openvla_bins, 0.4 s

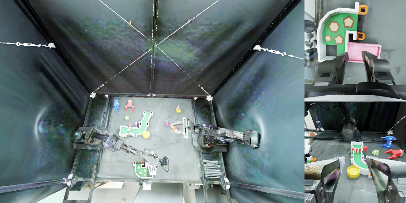R 143 196 992, -99 5 16, 3 -91 41, 33. L -30 475 1036, -23 45 86, -11 -89 44, 27. Camera 1226, 2 -45 -90

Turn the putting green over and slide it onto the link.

128 128 128 127 127 127 132 127 140 129 128 131 134 109
